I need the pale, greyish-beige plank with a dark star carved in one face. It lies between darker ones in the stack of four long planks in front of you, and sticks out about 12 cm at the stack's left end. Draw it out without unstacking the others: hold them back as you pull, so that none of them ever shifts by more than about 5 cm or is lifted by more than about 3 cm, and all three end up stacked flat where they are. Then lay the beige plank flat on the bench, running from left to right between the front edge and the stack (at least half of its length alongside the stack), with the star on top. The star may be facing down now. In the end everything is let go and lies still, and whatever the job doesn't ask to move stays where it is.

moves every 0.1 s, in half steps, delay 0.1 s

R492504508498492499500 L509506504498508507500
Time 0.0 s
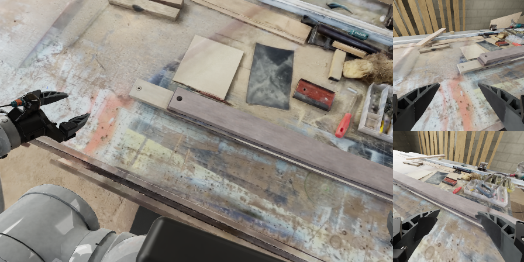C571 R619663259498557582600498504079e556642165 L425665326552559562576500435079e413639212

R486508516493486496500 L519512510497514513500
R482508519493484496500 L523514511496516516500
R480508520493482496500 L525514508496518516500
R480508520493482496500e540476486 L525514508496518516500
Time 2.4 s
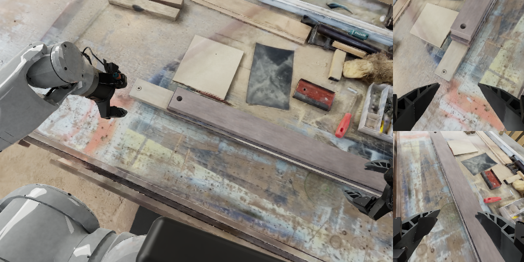C571 R597673281463582544570493571079e600621177 L451682339528595517507516401079e388616263

R485506520492484494500 L520512513498516515500
R485506520495484495500 L520512513498516515500
R487506520495484495500 L522512513496516516500
R485508520493484496500e534464545 L526512514497516513500
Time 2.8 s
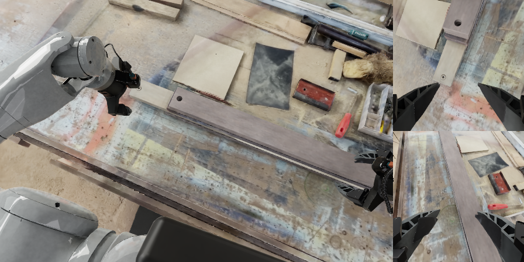C571 R593675285461585536561495579079e607616184 L455685341518598512493513401079e392615273

R485506522495484495500e530472544 L527510516497516513500
R491506521494486493500 L524510514497514513500
R489506523495486495500 L525510516497514511500e528502544
R488504526497488497500 L522510513497514511500e526494543
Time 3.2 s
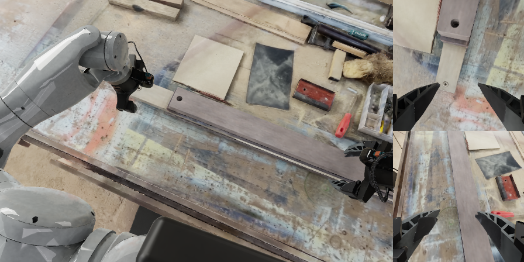C571 R590677288461588527552497585079e611614192 L460688343510599508482509402079e398620281

R488504524498490499500 L518508512499512511500
R492502517498494499500 L514506507500508506500
R492502517500496498500 L510506508498506507500
R492504517498494499500e506498523 L511508510498506507500e515488527
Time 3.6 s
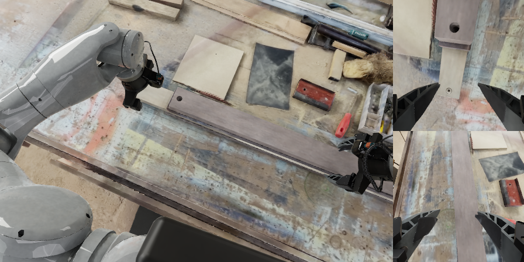C571 R588678292461589524547497588079e612617199 L462689345503600506474507404079e402619287

R491504515498494499500e506496525 L515508509500508506500e514482530
R498502515 L506506509500506508500
R495502514500496500500 L508506508500506506500
R494504510498496500500 L508506506499506504500
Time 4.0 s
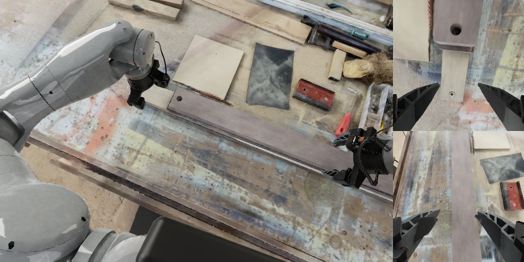C571 R587679294461590521544498590079e612617203 L465691347500600505470505405079e406618292

R495504512498496499500 L508504506499504504500e511484520
R494504510e506490517 L508504506499504504500e510478522
R496502509e507486513 L502502508499504504500
R503502505500498498500 L503504505
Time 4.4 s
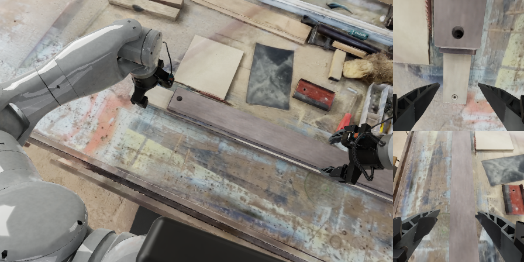C571 R585680296460590519542499591079e612618206 L466692348497600505467504406079e408616295

R500502508 L505504503499502502500
R496502507498498500500 L505502503499504504500e508482516
R496502507 L505502505e509478518
R498502507500498498500e505488511 L500502508501502504500
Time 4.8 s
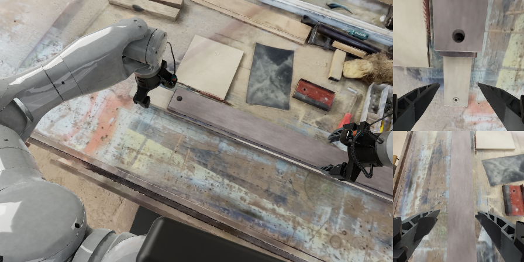C571 R585680297461590518541500591079e612618208 L468693348496600504465502406079e409615297

R498504507e507486511 L501504506499502504500
R501502506500498498500 L505504503499504504500
R498502507 L505502505e508484515
R498502507498498500500 L505502505499502502500e508478515
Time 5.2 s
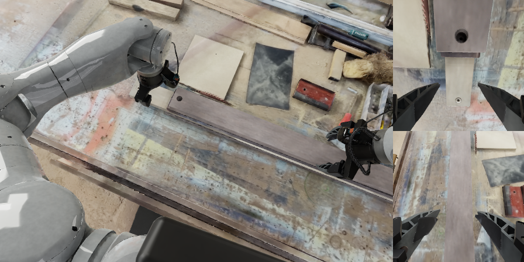C571 R585681299461590517540500592079e613617210 L469693348494600503463501407079e411614299

R498504507 L500500508501504504500
R500502506e504488509 L501502504
Re505486503
R504498499
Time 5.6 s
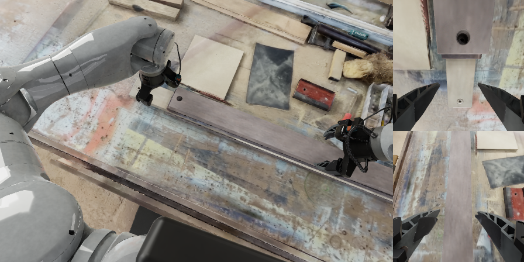C571 R584681300460590516539501592079e613617211 L469694349492600504461500408079e412612301

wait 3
L501500498
L503500495
R500504500 L502502493
R500508500 L500504494
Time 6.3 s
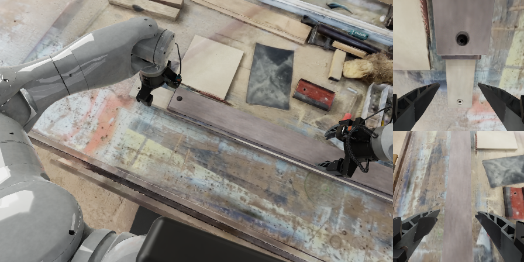C571 R584681300461591516539500592079e613616211 L470694349492600504461501408079e412611301

R498514500 L500508492e500484506
R498520500 L498512492e502482508
R498524499e501496504 L496508499
R498526499e501498504 L498512499
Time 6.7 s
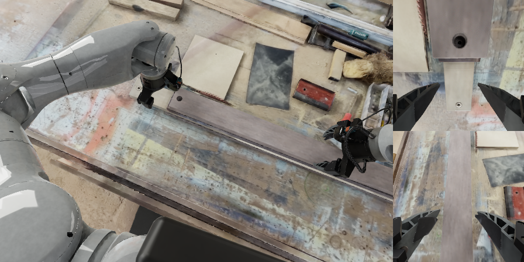C571 R583685300460590517540500592079e613617212 L470695348492600504461501408079e412610302

R500528500 L500514498
R499530502 L499518494
R496530499 L499518494
R498530499 L499520496e506496507
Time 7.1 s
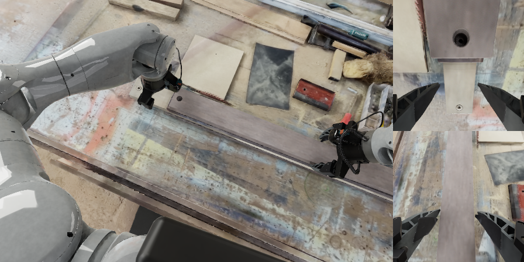C571 R584690300461591517540500592079e612618212 L470698348492600505461501408079e413610302

R498530499 L499520496e508494506
R497524497 L498512500
R498518499 L500510498
R498516500 L500512498
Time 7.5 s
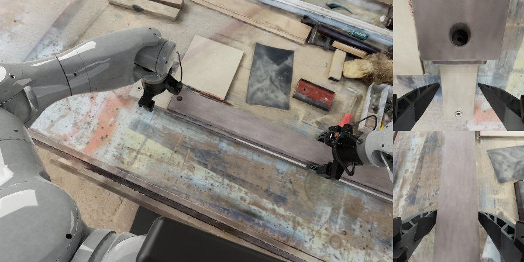C571 R583694300461591517540500592079e612620213 L470701348492600504461501408079e414610302

R498512499500498500468 L499510496498498500468
R500506498500498500468 L499506494498498500468
R500502498500500500478 L499504496498500500482
R500502498500500500478 L500502498500500500484
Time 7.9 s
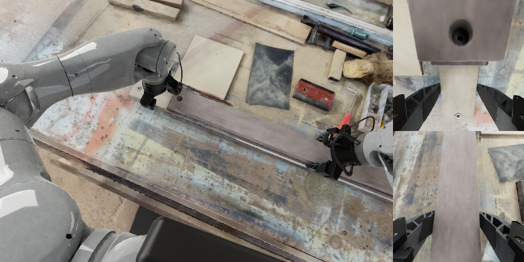C571 R583696300461591517539500592070e611620213 L470702348492600504461500408064e414610302

R500502498500500500478 L500502498500500500484
L500502498500500500484
R500496498 L500500498
R500488498 L498498499
R500486498 L496496501
R499482502 L496494501
R498482507 L494492501
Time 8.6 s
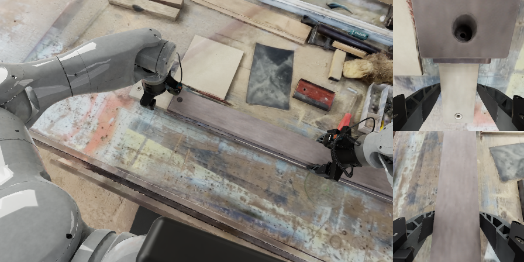C571 R583696299461591516539501592070e612620213 L469702348492600504461500408064e414610302

R498484509 L493490504
R499484511 L486490510e495484503
R499484511 L481490513e492482502
R501484510 L471492518
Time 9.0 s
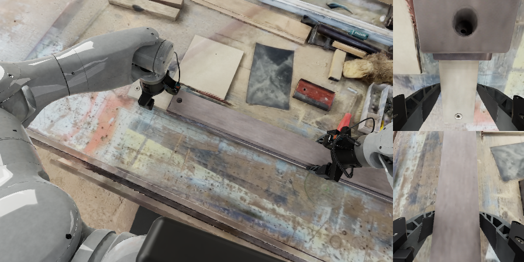C571 R583695299461591515539501592070e612620213 L468701348493600503461500408064e413609302

R501486510 L468494519
R501486510 L471494518
R498488509 L473494517
R498492507 L471494518500498502490
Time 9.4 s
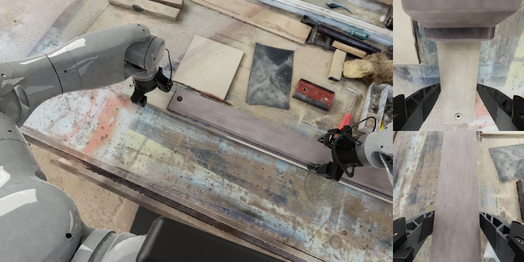C571 R583694299461591516539501592070e612619212 L463701350492600503461500408064e411607301

R499496502 L470492518
L470492518503498503490
L470494518
L470494518
